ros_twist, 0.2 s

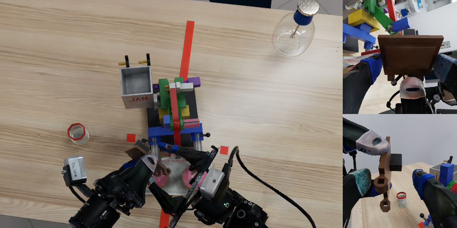R 200 23 226, 41 88 25, 91 -39 -12, 51. L 197 38 228, 85 -50 -18, -5 -41 91, 63. Camera 60 -25 895, 32 4 -95, 12 -99 0

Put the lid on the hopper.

right_twist: {linear: {x: 0.000, y: 0.000, z: 0.000}, angular: {x: 0.00, y: 0.00, z: 0.00}}
right_gripper: {position: 0.050}
left_twist: {linear: {x: -0.014, y: -0.028, z: 0.004}, angular: {x: -0.10, y: -0.04, z: 0.03}}
left_gripper: {position: 0.049}
